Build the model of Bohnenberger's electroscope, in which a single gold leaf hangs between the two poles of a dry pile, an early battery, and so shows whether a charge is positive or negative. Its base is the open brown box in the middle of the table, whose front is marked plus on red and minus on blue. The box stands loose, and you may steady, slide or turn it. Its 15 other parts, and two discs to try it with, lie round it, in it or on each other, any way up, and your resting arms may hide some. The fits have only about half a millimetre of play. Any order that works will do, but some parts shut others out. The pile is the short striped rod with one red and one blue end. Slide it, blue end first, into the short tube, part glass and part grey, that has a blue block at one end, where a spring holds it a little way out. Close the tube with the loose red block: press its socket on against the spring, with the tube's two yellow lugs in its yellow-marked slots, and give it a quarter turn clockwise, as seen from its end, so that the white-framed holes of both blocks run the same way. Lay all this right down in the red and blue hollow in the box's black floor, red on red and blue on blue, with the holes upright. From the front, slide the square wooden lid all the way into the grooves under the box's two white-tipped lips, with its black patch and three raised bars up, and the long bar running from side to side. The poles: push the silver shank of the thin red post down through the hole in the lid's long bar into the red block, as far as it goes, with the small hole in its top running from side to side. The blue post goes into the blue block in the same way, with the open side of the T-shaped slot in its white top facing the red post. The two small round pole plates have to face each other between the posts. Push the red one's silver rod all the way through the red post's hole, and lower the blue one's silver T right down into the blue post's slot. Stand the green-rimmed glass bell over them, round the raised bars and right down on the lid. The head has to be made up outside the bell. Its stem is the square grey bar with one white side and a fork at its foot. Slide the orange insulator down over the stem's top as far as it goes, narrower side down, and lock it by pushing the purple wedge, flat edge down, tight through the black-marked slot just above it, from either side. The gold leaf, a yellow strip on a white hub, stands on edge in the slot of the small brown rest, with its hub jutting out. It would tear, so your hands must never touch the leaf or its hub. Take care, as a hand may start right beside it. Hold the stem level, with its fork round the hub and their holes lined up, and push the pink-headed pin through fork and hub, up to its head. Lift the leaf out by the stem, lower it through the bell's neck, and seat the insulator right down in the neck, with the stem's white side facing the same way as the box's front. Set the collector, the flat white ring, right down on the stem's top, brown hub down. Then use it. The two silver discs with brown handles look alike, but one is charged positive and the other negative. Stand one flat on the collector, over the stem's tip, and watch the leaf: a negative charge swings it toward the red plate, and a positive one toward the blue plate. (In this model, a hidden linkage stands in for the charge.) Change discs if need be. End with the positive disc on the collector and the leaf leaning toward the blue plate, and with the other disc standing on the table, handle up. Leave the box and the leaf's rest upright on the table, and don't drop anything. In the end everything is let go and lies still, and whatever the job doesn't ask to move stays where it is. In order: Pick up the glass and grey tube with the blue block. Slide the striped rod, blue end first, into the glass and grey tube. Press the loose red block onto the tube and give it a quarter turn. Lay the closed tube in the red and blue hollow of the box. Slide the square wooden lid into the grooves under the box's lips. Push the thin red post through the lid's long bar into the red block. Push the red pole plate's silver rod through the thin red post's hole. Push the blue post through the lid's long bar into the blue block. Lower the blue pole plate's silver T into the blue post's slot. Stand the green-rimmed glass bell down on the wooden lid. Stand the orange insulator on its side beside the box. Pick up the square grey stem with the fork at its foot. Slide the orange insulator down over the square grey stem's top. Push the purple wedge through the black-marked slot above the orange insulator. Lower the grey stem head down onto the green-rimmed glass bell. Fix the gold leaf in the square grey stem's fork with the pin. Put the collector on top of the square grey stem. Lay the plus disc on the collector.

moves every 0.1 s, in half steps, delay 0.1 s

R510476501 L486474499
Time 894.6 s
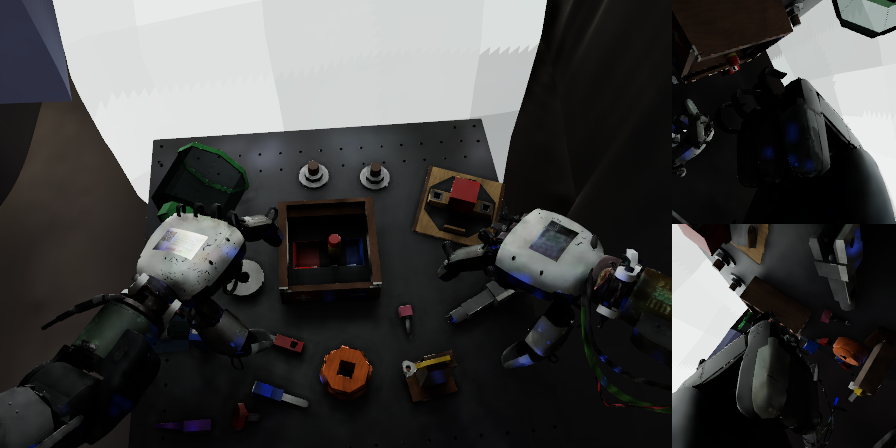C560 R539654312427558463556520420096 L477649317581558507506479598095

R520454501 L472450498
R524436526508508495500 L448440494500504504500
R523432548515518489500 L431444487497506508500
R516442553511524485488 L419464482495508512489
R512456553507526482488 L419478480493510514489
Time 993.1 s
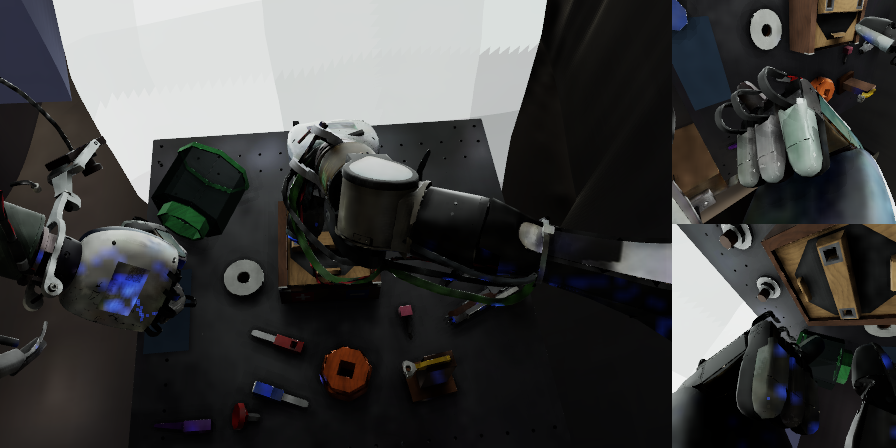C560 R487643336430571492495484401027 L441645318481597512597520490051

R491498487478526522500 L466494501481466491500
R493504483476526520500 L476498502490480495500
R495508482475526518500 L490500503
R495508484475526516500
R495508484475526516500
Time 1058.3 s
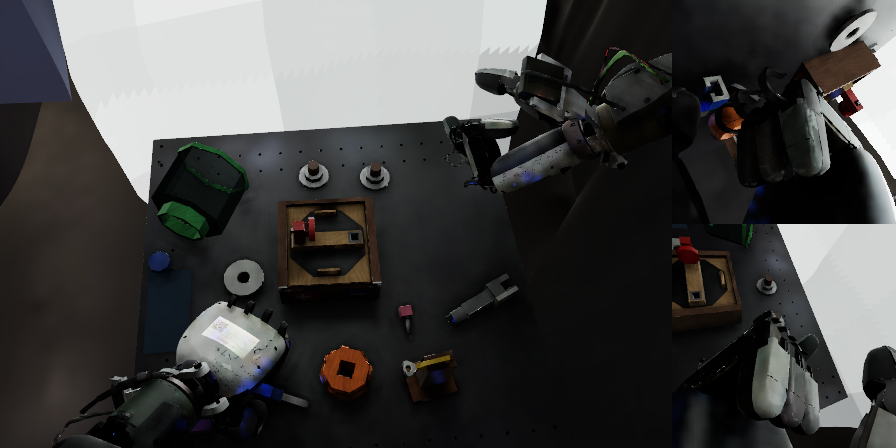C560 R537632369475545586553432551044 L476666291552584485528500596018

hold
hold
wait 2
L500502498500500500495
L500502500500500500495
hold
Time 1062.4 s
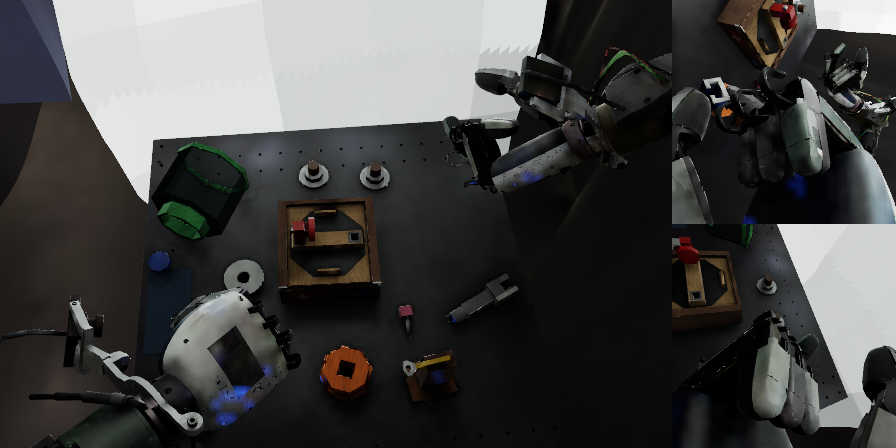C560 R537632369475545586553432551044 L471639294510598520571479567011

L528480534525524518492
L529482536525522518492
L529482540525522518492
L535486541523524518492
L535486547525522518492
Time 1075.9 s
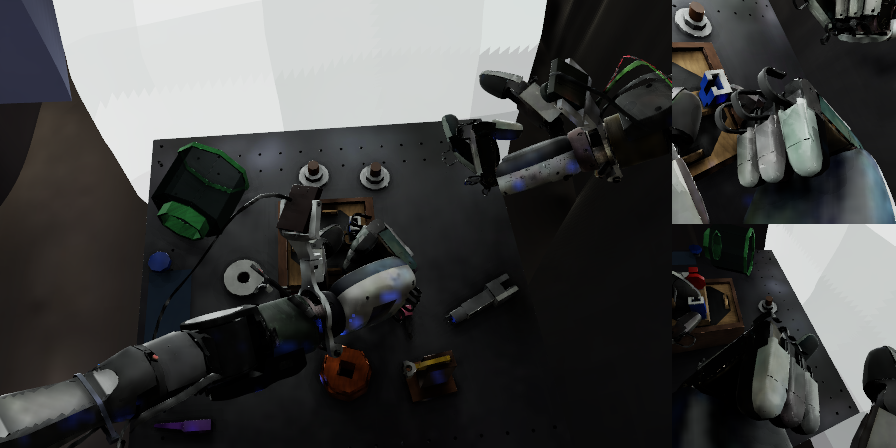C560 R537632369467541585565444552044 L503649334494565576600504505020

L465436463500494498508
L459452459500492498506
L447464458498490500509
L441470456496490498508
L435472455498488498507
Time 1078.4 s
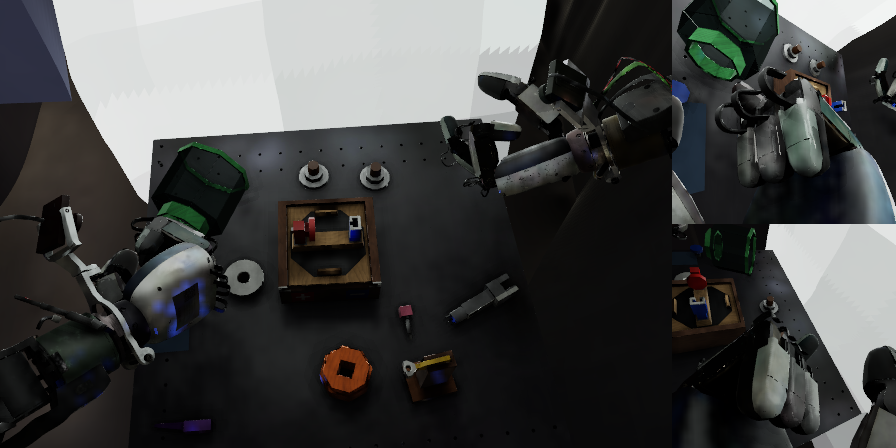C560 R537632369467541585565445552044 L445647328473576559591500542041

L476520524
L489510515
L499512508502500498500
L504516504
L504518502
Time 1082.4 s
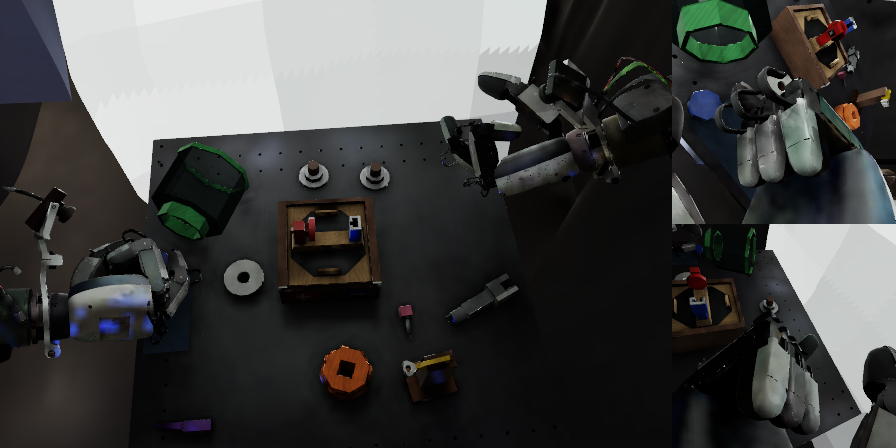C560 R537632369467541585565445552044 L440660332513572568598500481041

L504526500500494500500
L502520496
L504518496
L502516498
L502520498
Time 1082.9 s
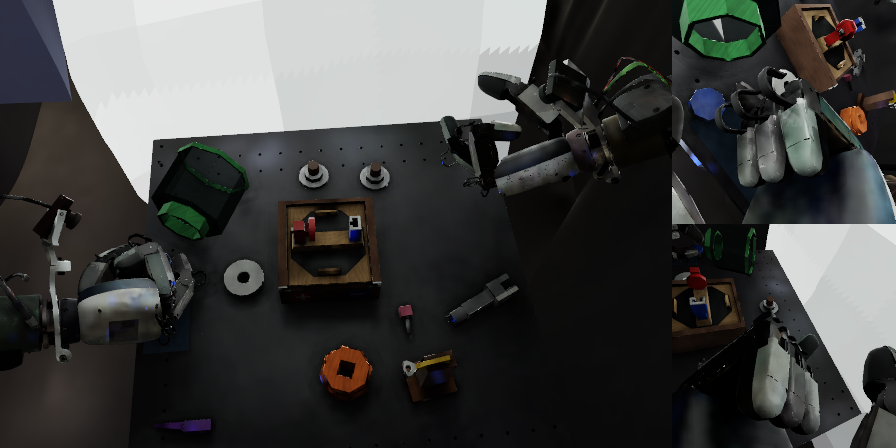C560 R537632369467541585565445552045 L440663332511572569599500484041

L500518500
L500514502500500500488
L500510502500500500488
L500506502500500500488
L500502500500500500492
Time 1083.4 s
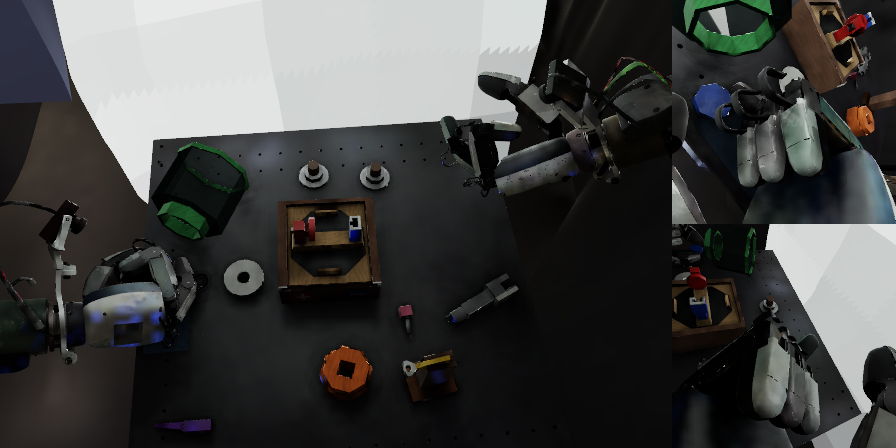C560 R537632369467541585565445552045 L440666333511572569599500484034

hold
hold
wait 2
L498502500500500500494
L500502500500500500494
hold
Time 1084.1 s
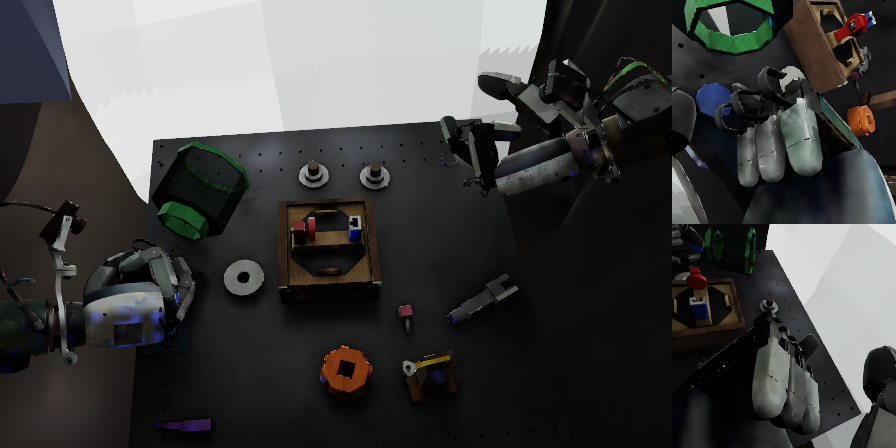C560 R537632369467541585565445552045 L440666333511572569599500484025

hold
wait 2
L500500500500500500495
L500500500500500500495
hold
hold
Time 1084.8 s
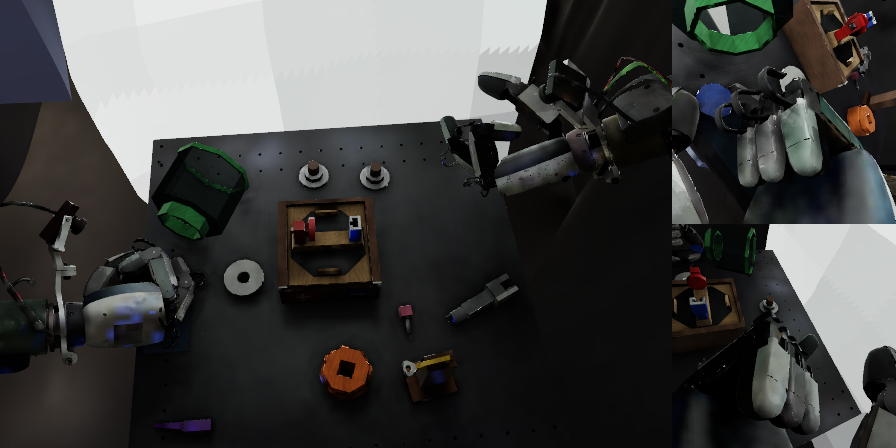C560 R537632369467541585565445552045 L440666333511572569599500484024

hold
L500500500500500500479
L500500500500500500479
L500500500500500500479
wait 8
L504472498496498500490
L510444497494496498490
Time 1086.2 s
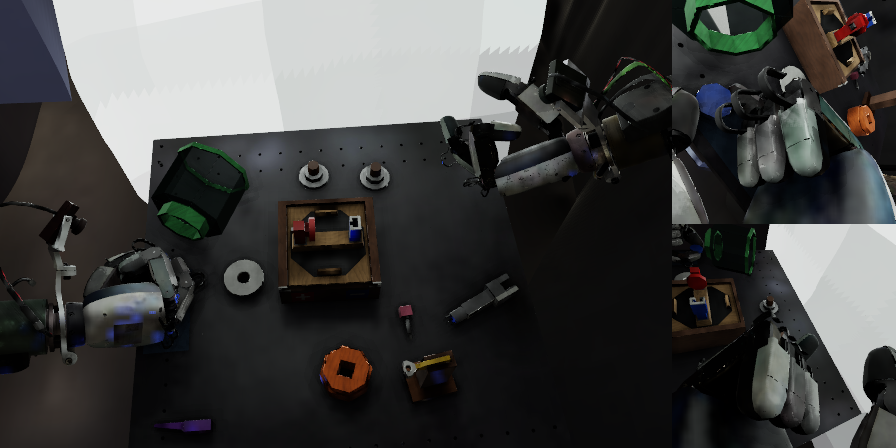C560 R537632369467541585565445552045 L440666332510573568599500485024

L529440490485490491490
L541448485477484488490
L554460472473484488490
L563464463473486486490
L542474471483492491490
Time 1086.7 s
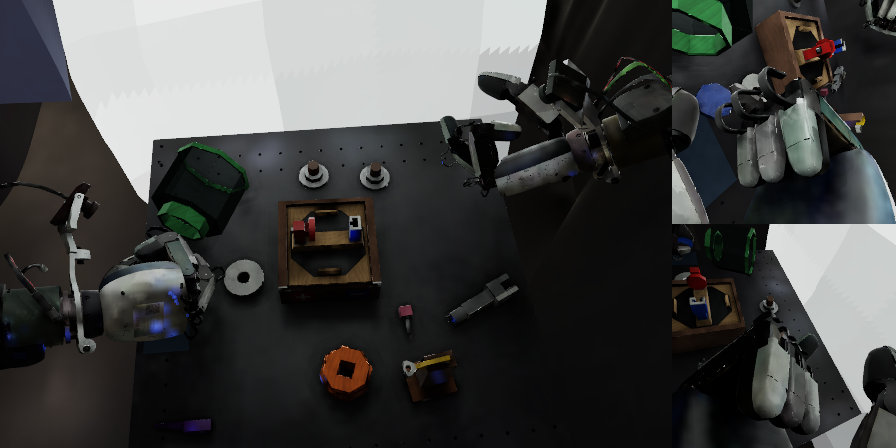C560 R537632369467541585565445552045 L450658328511584554599490496024

L540474471482492493490
L545476465475486492490
L540476473482490493490
L544480475483488491490
L546488473475482492490
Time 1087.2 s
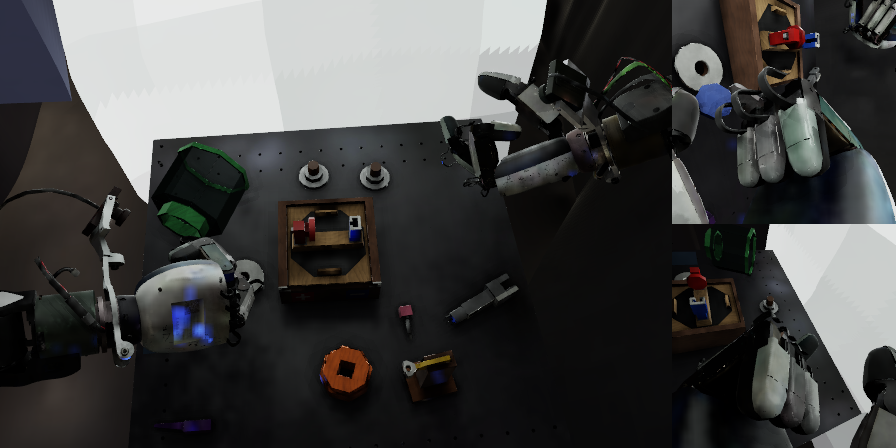C560 R537632369467541585565445552045 L462654320514592536598482510024

L548486477473480492490
L553486482473480490490
L547488491473478492490
L544490495475476492490
L544486503477474490490
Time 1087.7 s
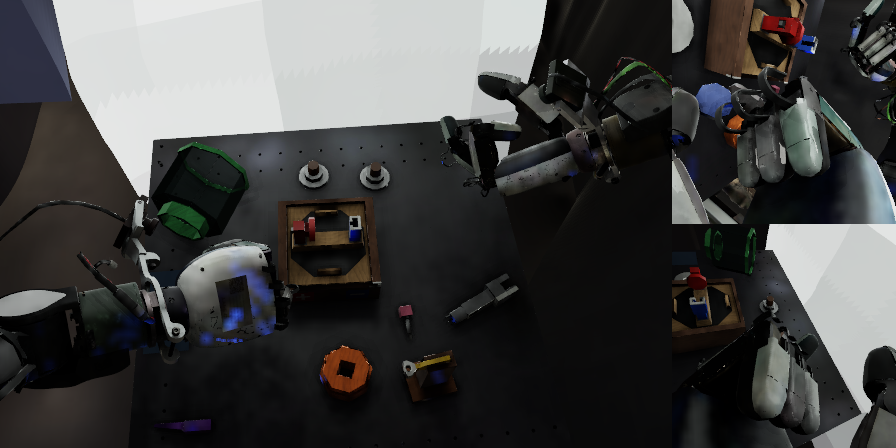C560 R537632369467541585565445552045 L472652316516598515593481532024

L544488503475474490490
L546484507477474488490
L547482512479474488490
L547480512479474486490
L549476512481474487490
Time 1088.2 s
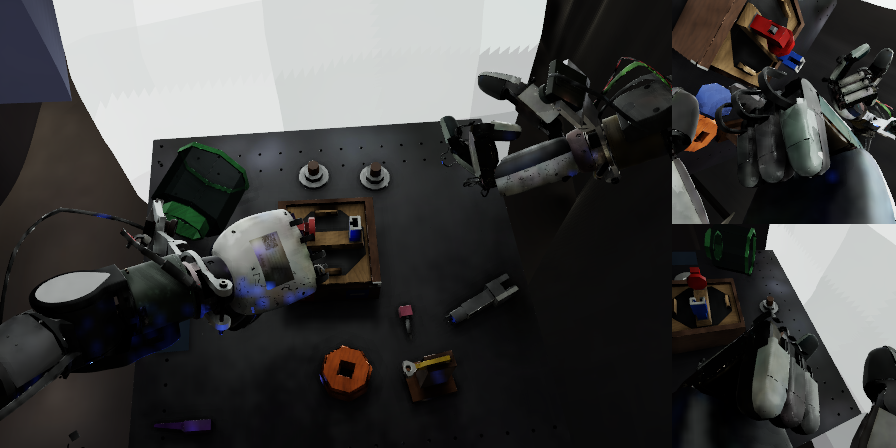C560 R537632369467541585565445552045 L481650317524597496579482558024

L547472512481474487490
L547470514481474485490
L543472517483472485490
L537476517483472485490
L533478518483470485490
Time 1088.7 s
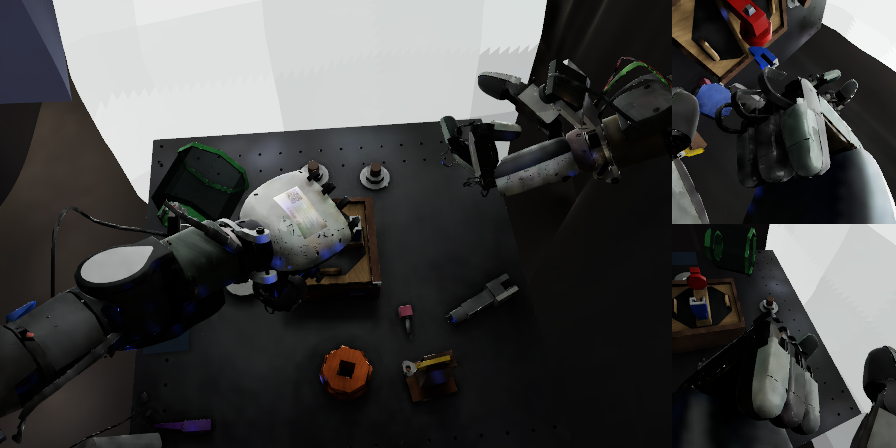C560 R537632369467541585565445552045 L491644320539591487560485579024

L528480522483470485490
L524484526483470485490
L522488526485470487490
L514494533487468489490
L511498535487468489490
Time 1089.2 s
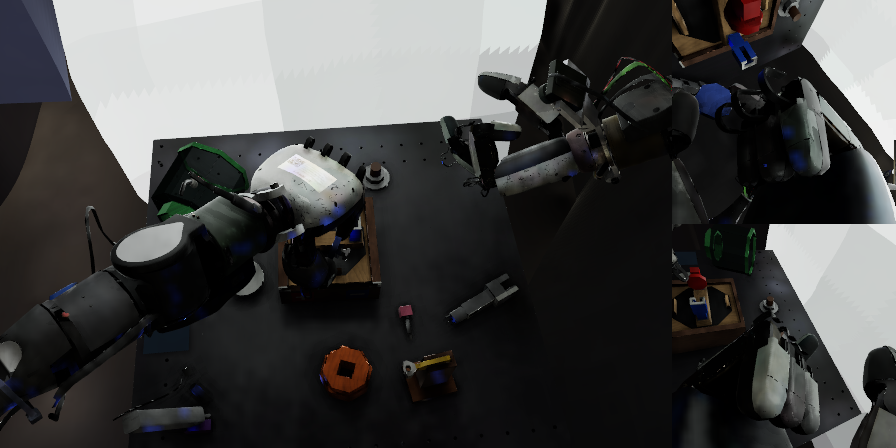C560 R537632369467541585565445552045 L497640324556582486534493594024

L507500537487466487490
L507502539487466487490
L505502538489468489490
L505500536491470489490
L506500527495478492490
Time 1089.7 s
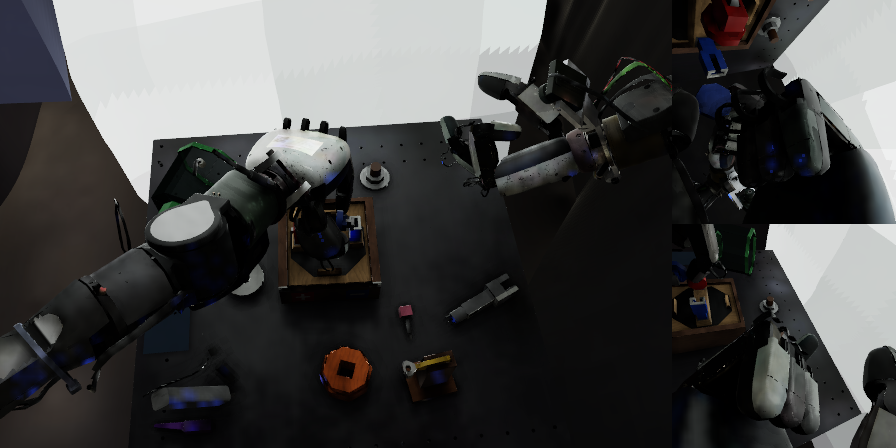C560 R537632369467541585565445552045 L498640334569572496503503600024

L505508516498488496490
L501514508
L500516506500496500490
L498518504498494498490
L500516504
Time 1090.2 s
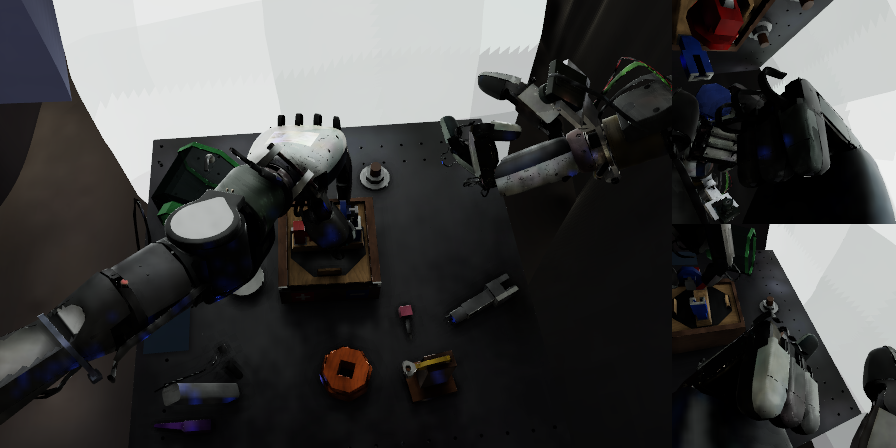C560 R537632369467541585565445552045 L499642336572570500497504600024

L500518506498496500490
L500512504
L498506502
hold
hold
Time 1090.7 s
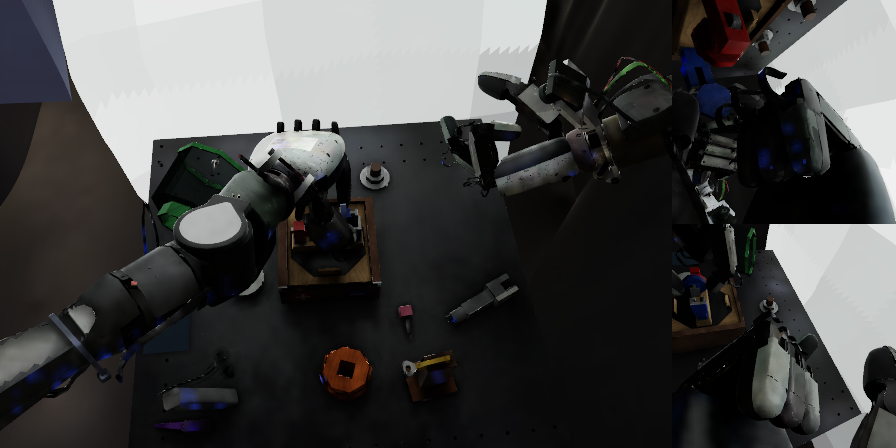C560 R537632369467541585565445552045 L499644337572569501494505600024

hold
L500506500506502502490
L500512500512506503490
L498514496508506503490
L499510492
L500502496
hold
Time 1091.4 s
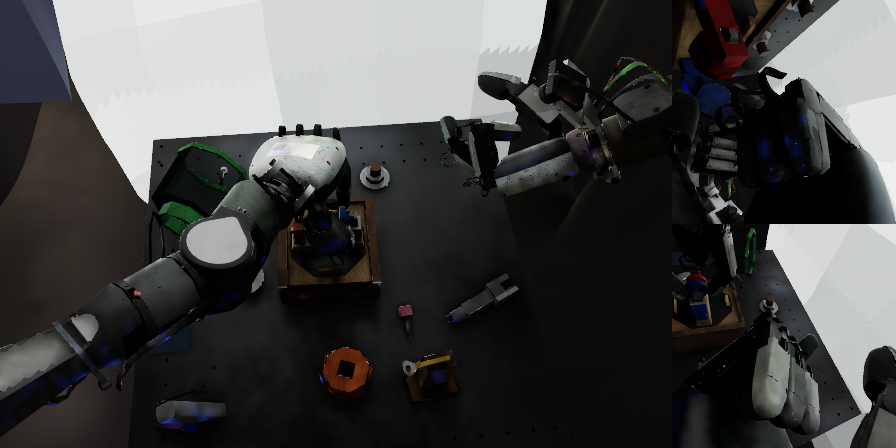C560 R537632369467541585565445552045 L499646337571570503497500600024

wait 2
L500500498
L500500496
L502502498
L500504498
L500506500
L500508500
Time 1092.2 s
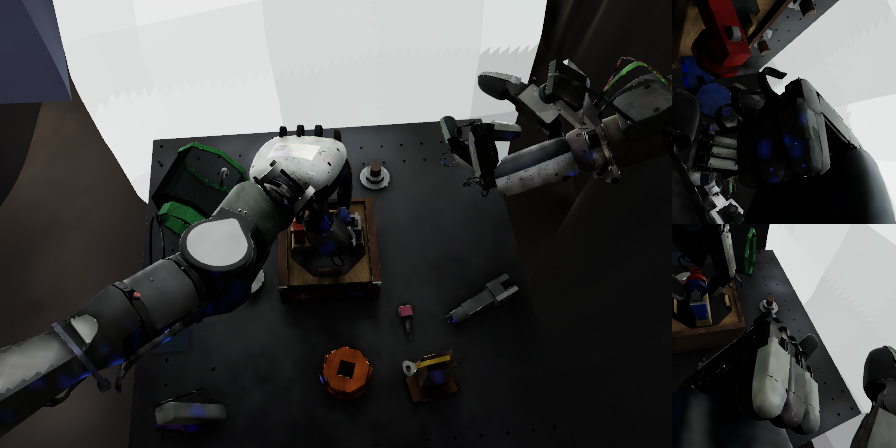C560 R537632369467541585565445552045 L499646337571570503497499600024

L500508500
L500508498
L500510500
L502510500
L502506500
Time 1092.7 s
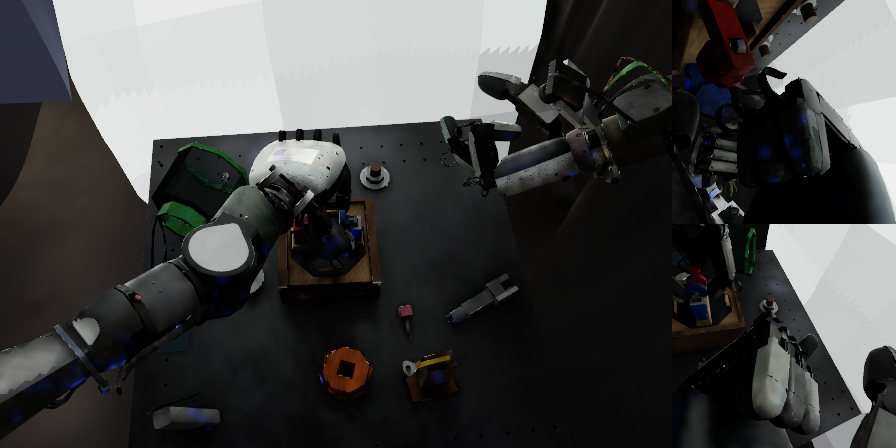C560 R537632369467541585565445552045 L499648337571570503497499600024

hold
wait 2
L500504500
L500508500
L500512500
L500512500
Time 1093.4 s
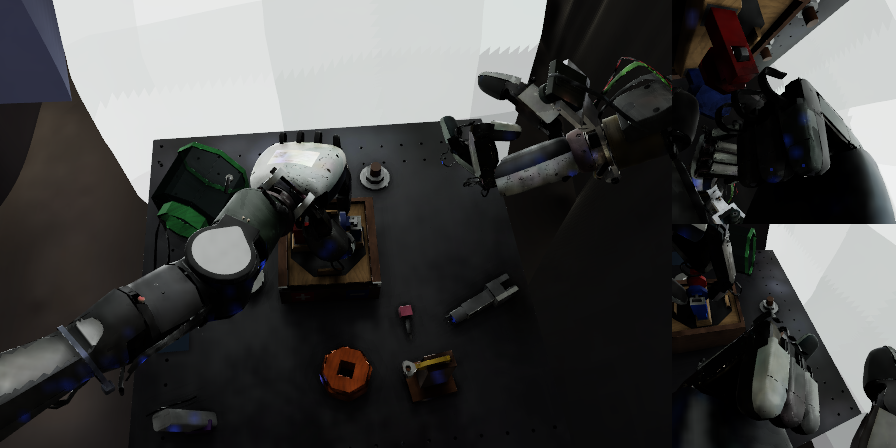C560 R537632369467541585565445552045 L499649337571570503497499600024

L500512498
L500512498
L500512500
L500512500
L500512498
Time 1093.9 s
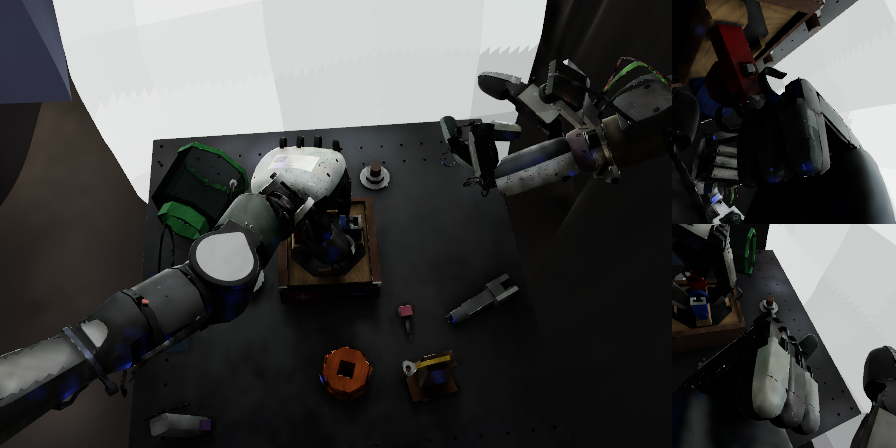C560 R537632369467541585565445552045 L499651337572569503497499600024

L500500500500500500490
hold
hold
hold
L500502500500500500520
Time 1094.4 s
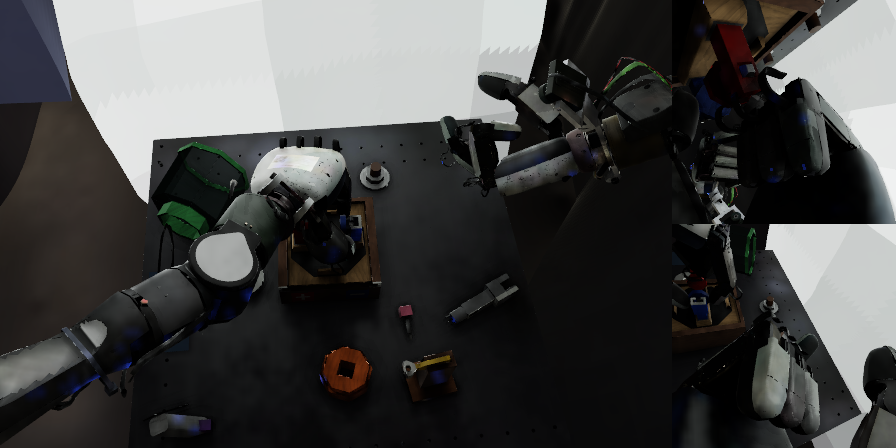C560 R537632369467541585565445552045 L499651337572569503497499600024

L500502500500500500520
L500502500500500500516
L500500500500500500509
L500500500500500500507
L500500500500500500505
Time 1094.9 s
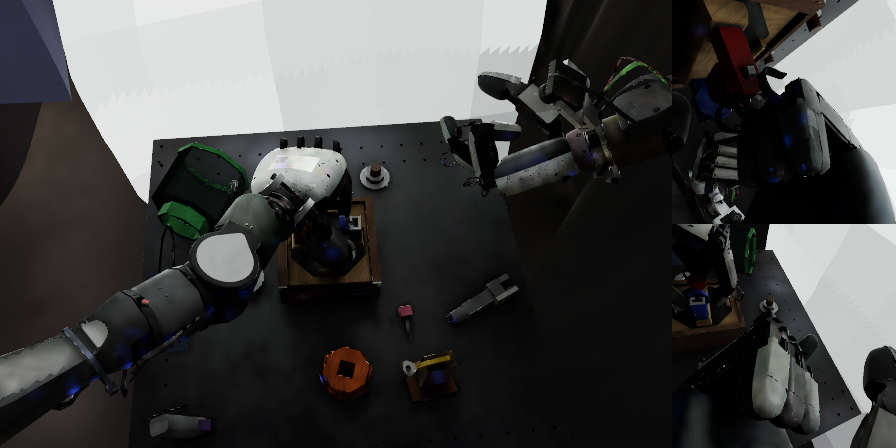C560 R537632369467541585565445552045 L499651337572569503497499600034

L500500500500500500505
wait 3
L498470498
L496442498500498498500
L483414485497488490509
L466406471493478485509
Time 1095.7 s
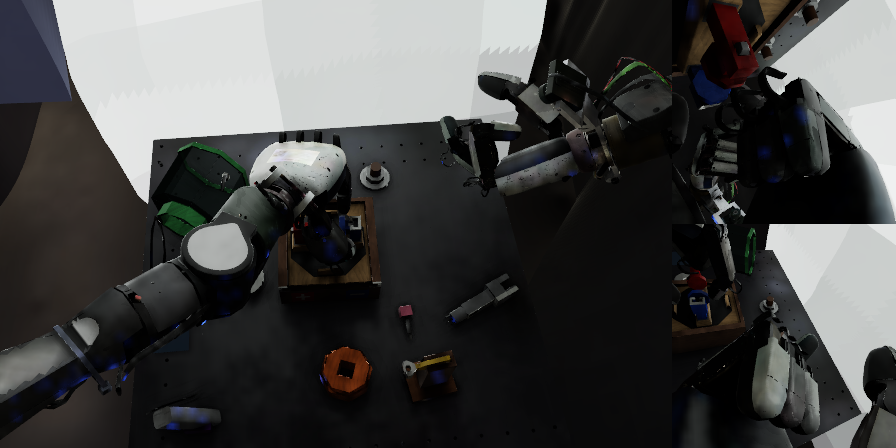C560 R537632369467541585565445552045 L499644335572569503495501600036

L447410460489470481512
L437414457490466479511
L430432465489464481515
L430446471489466481512
L429464481487466481513
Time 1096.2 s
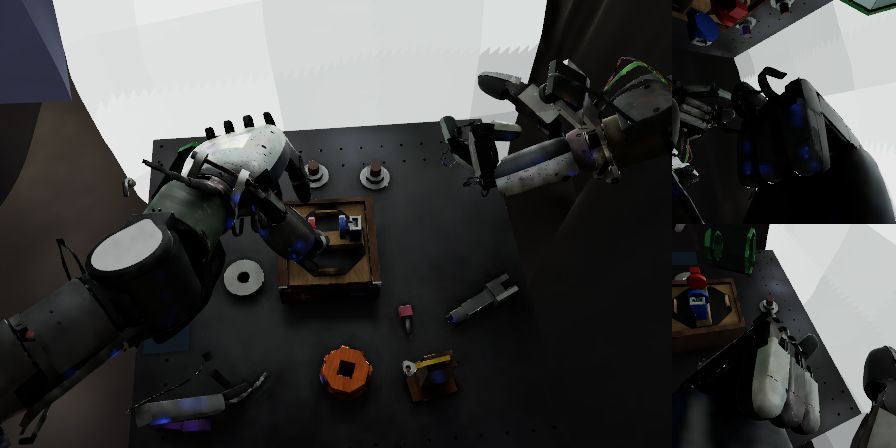C560 R537632369467541585565445552045 L488628327580559514473513595046

L429474487487466481510
L428484495487464483513
L430490499487464481511
L432498503487466481512
L429502505485466483510
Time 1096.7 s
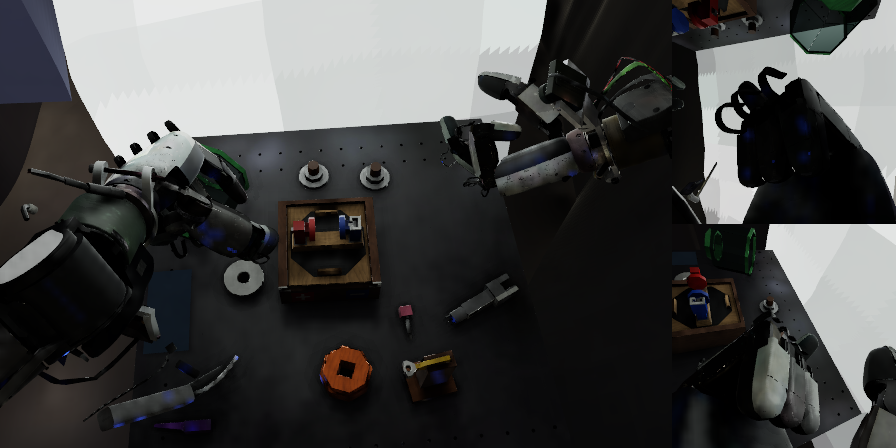C560 R537632369467541585565445552045 L473623324582548531452531582058

L427508509485466483510
L427510513487466481508
L429520517487466483511
L426528519485466483510
L430538525485468485511
